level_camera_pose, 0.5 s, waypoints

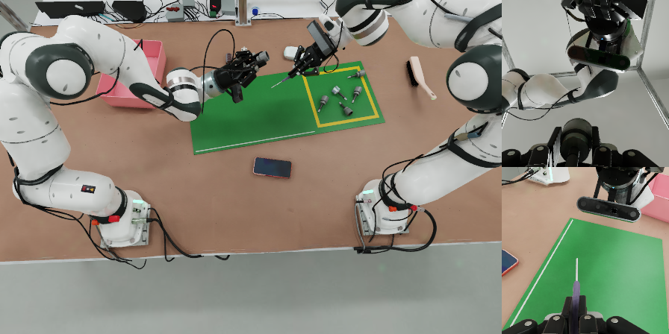R 166 778 629, -72 62 -30, -46 -10 88, 10. L 41 659 593, 86 -51 11, -14 -3 99, 32. Camera 1018, 1 95 31, 100 -1 0
R541694407428562470454490588010 L510665398586449511486497599032

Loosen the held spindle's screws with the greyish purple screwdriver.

R541711411428553456445494583000 L511662398585448512460453579000
